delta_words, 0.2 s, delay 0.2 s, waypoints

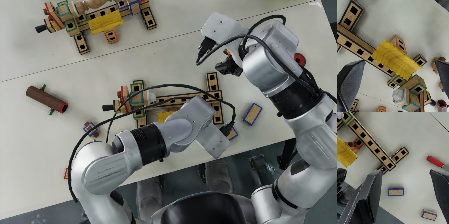R 123 569 213, -21 95 23, 56 -8 82, 50. L 49 664 75, -1 100 0, -69 -1 -72, 81. Camera 834, 0 99 17, 100 0 0

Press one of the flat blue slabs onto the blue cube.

R right 0 tipaway 0 open 1 L right 54 down 38 near 4 cw 8 open 1
